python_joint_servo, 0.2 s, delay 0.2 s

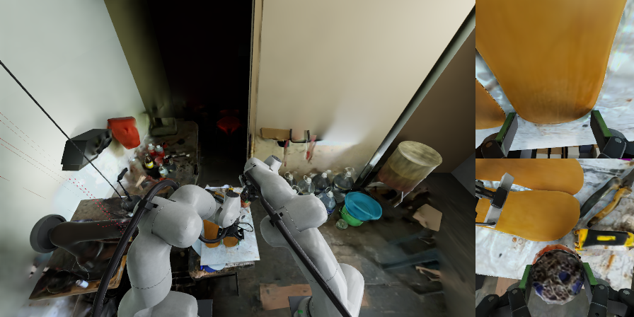R joints 52 38 -42 -103 64 113 -125, 583 -18 117, -14 50 -85, 96 27 0, 59. L joints -9 21 -21 -137 2 137 -27, 338 77 18, -34 7 -94, -5 -100 -6, 86. Camera -114 42 1160, 71 -2 -71, -3 -100 -1
right.servo_j([0.912, 0.671, -0.733, -1.790, 1.119, 1.971, -2.181])
right.gripper.move(0.059)
left.servo_j([-0.163, 0.364, -0.360, -2.391, 0.028, 2.393, -0.467])
left.gripper.move(0.086)

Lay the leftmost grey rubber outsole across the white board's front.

right.gripper.move(0.020)
left.servo_j([-0.140, 0.200, -0.381, -2.472, -0.027, 2.321, -0.431])
